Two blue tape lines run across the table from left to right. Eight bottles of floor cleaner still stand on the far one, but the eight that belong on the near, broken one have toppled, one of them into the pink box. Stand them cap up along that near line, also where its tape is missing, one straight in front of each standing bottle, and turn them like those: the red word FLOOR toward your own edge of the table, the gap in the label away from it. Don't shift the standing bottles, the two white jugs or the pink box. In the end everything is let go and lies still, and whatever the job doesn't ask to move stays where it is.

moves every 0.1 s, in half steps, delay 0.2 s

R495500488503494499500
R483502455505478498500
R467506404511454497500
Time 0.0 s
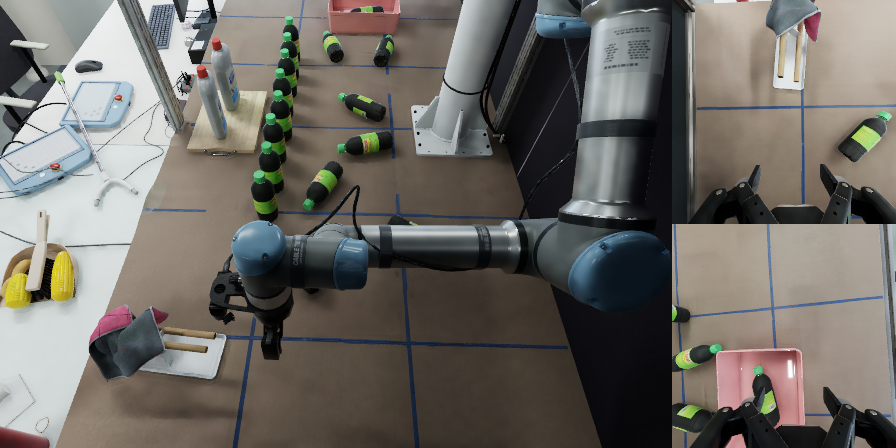C554 R501697754499600493509507599088 L471697324498600498503502600088

R451510339516424495500
R444516274519398494500
R451522219520376492500
R466518268514398494500
R484520238512390495500
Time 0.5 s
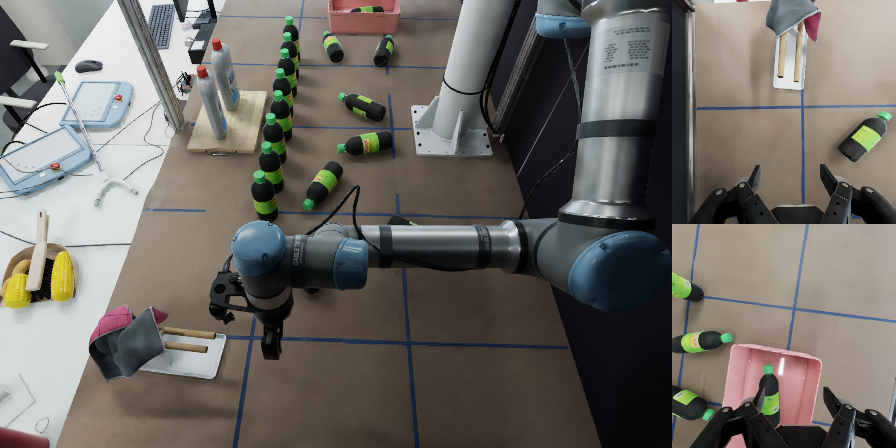C554 R495698734503600500476500597088 L471697324498600498503502600088

R508522222509386496500
R512516276506410497500
R532514259502404496500
R547510265499408497500
R554508277496412498500
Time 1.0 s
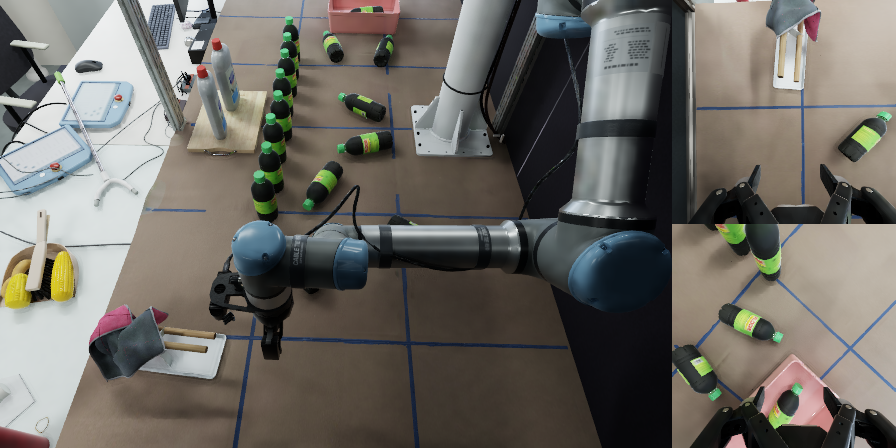C554 R494702696503600508428497570088 L471697324498600498503502600088

R551504317496428500500
R536502375497450501500
R524500424497470501500
R512500459500484500500
R507498479500492500500
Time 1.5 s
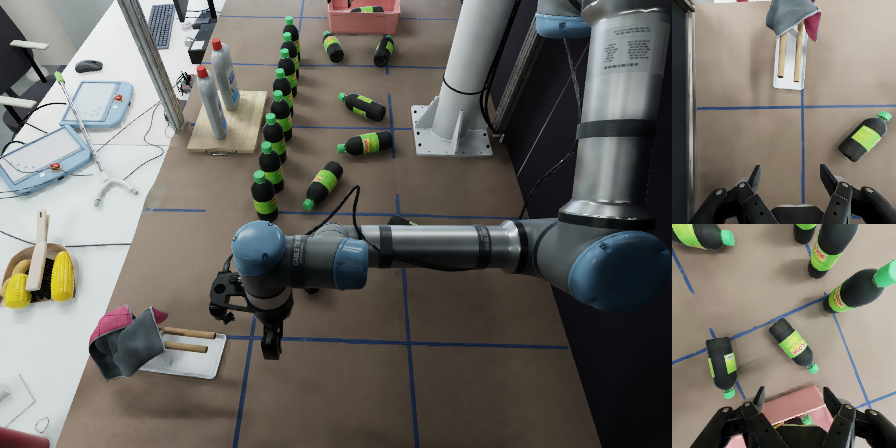C554 R501703669501600507408498539088 L471697324498600498503502600088

R501498489
R501498494
hold
hold
hold
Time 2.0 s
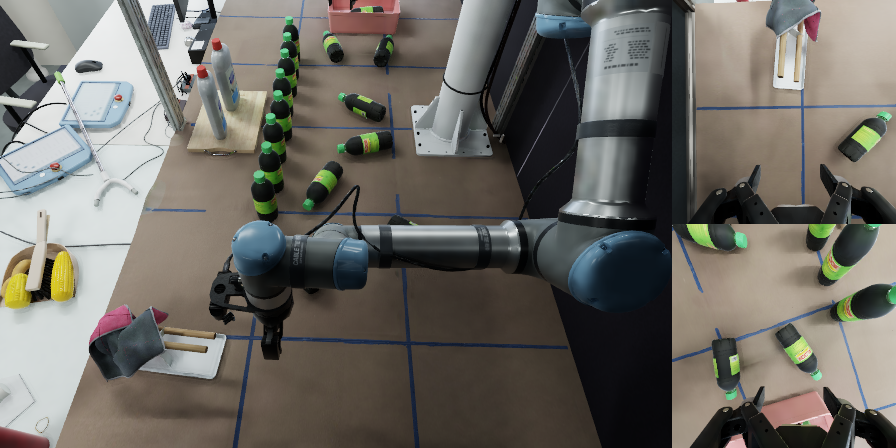C554 R502703666501600507406498535088 L471697324498600498503502600088

R498506487496496498500
R491524452489482494500
R485550395481460490500
R483576326468436483500
R488596256456412477500
R493580293463426480500
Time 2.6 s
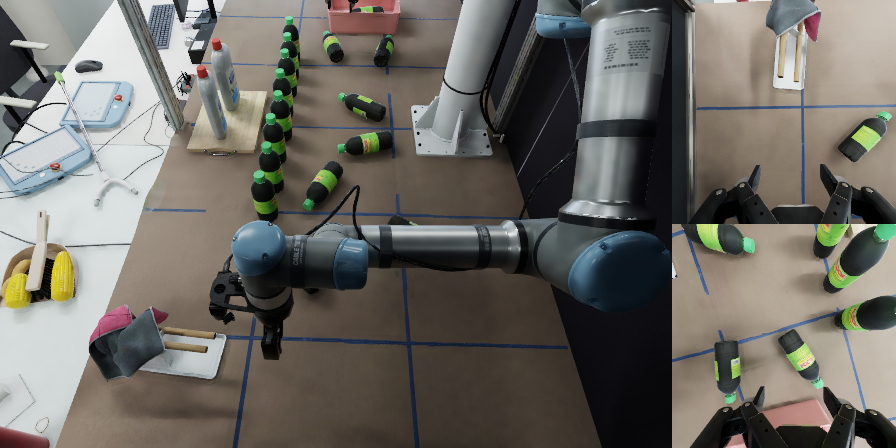C554 R500706658503600502403502525088 L471697324498600498503502600088

R509584250453414478500
R532582212445402476500
R531564264454420480500
R555560228446410478500
R546542301460434486500
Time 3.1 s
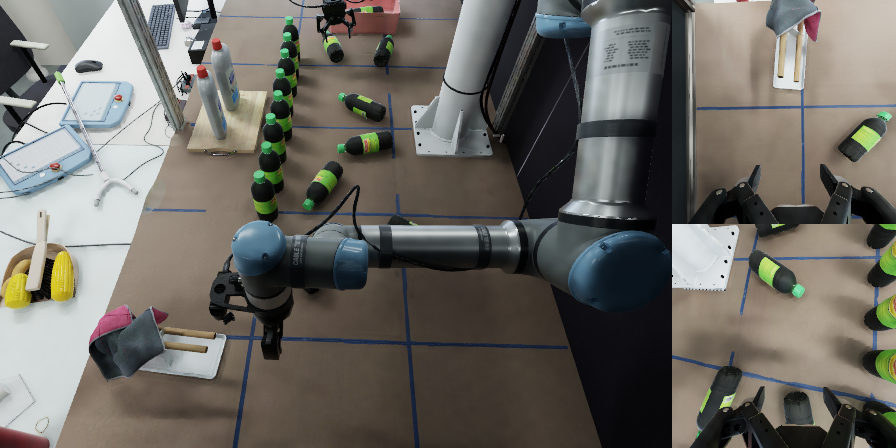C554 R501719620518597483404514477088 L471697324498600498503502600088

R567536269452424484500
R585528251446420483500
R574520299456434486500
R585512296451434486500
R583506320455442487500
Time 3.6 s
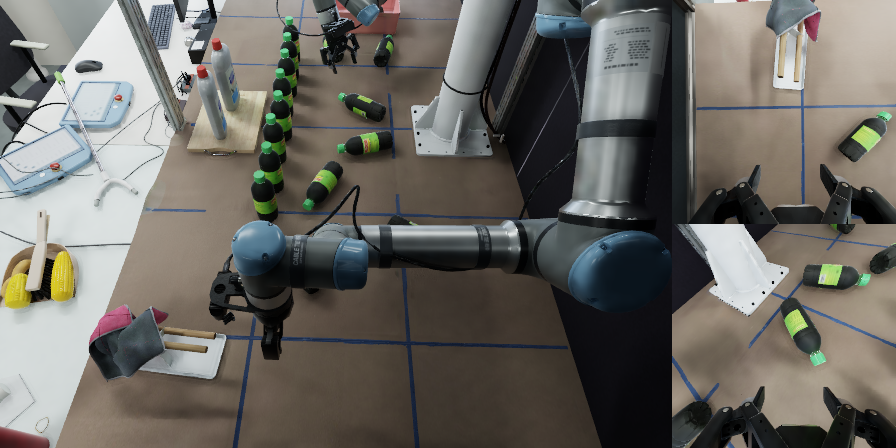C554 R510725585536589471422511438088 L471697324498600498503502600088

R571502352463452489500
R552500396472466492500
R533500438483480493500
R517500468490490497500
R508500484496494498500
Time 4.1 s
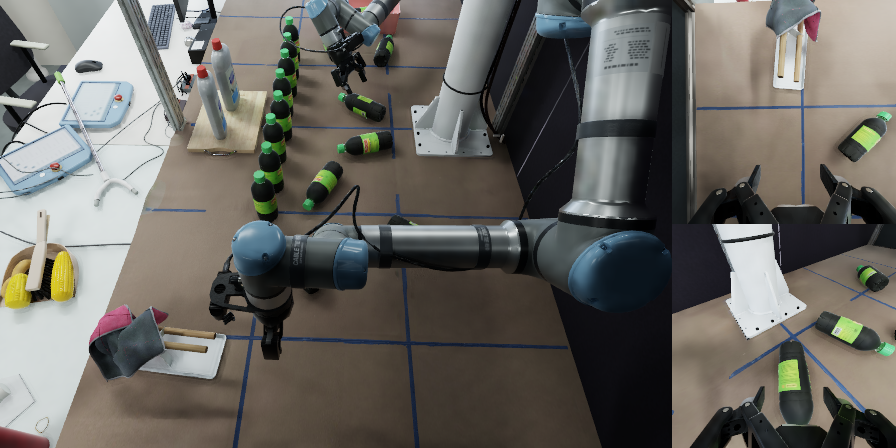C554 R520726562549580465441501419088 L471697324498600498503502600088

R504500493
hold
hold
hold
hold
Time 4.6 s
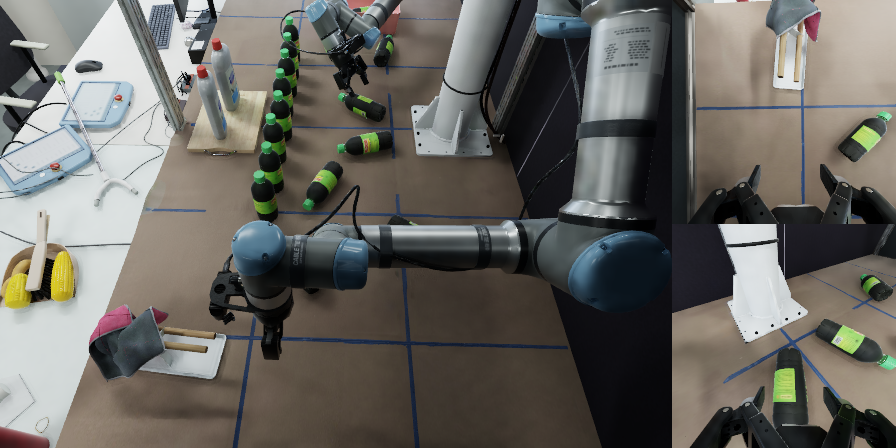C554 R521725560550579465443500418088 L471697324498600498503502600088

hold
R500522500
R502570501
R504616500
R506628501
R506602501
